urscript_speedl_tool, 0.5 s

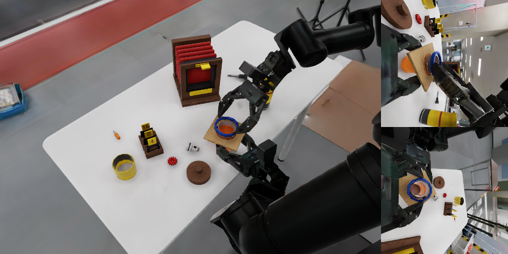R 112 686 561, -60 70 -39, -54 0 84, 78. L 114 743 568, -54 12 83, 84 0 54, 62. Camera 789, 0 77 63, 100 0 0

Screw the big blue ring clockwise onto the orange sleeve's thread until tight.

speedl(in_tool([-0.003, -0.003, 0.002, 0.00, -0.02, 0.00]), a=5) # right
rq_move(152) # right
speedl(in_tool([0.000, 0.000, 0.000, 0.00, 0.00, 0.00]), a=5) # left
rq_move(199) # left
